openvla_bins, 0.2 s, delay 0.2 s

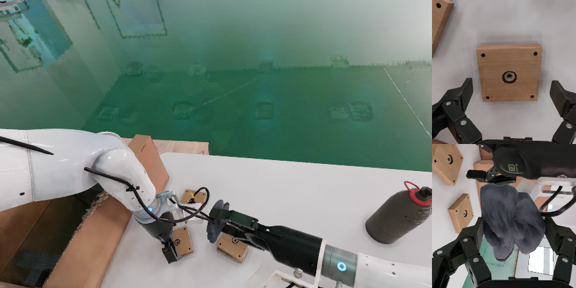R 4 189 550, -84 -12 53, -31 -69 -65, 73. L -122 295 669, 12 65 75, 27 71 -66, 94. Camera 712, -12 -65 -75

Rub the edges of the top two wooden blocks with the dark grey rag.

128 128 128 128 128 128 88 128 128 128 137 178 186 255
